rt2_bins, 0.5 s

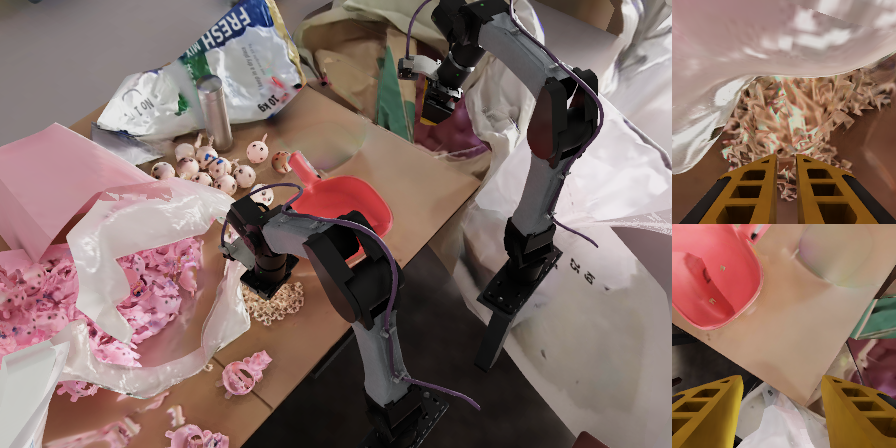R 316 -286 234, 30 28 -91, 51 -85 -9, 54. L 367 149 38, 17 -2 -98, 8 -100 3, 9. Camera -165 580 1137, 39 -46 -80, -77 -64 0

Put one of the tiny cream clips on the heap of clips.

0 128 128 128 128 128 128 106 127 127 123 129 128 128 255
